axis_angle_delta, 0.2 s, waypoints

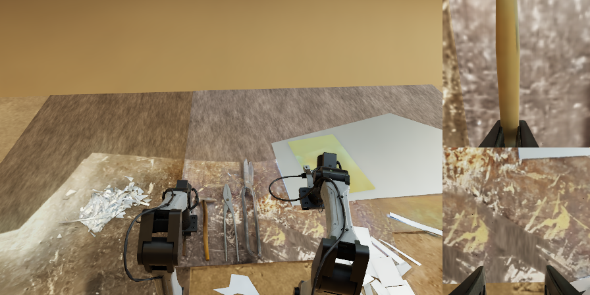R 287 -259 209, 36 0 -93, 0 -100 0, 42. L 284 178 53, 4 0 -100, -1 -100 0, 11. Camera -300 72 1016, 74 -4 -67, -5 -100 0

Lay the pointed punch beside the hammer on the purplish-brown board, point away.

right position: 0.0 0.0 0.0; rotation: 0.16 0.97 0.21 0.1; gripper: 4.2
left position: -1.2 0.3 -2.4; rotation: -0.02 0.99 0.16 3.0; gripper: 0.0
